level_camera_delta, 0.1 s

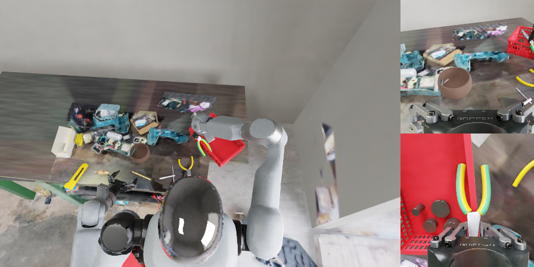R 22 1200 680, -5 96 27, -83 11 -54, 22. L -331 1127 422, 24 56 79, 95 2 -30, 102. Camera 1297, 2 86 51, 100 -3 0

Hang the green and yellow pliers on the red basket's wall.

R500501499499500500520
